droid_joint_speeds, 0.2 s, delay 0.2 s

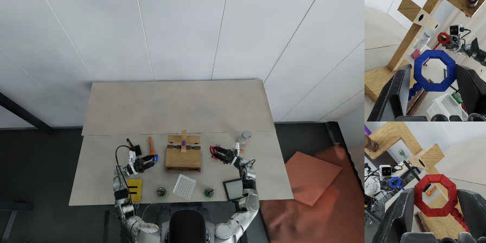R joints -57 -54 41 46 86 20 68, 377 -137 166, 43 90 4, 76 -33 -57, 43. L joints -34 46 11 25 -48 44 -75, 329 165 159, 43 -90 4, -75 -34 56, 43. Camera 78 22 1104, 44 1 -90, 3 -100 1

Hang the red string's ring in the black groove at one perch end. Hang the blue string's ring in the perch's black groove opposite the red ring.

[0.52, 0.13, -0.60, -0.87, 0.55, -0.03, -0.73, 0.63, -0.03, -0.22, 0.17, -0.16, -0.82, 0.28, 0.65, 0.62]
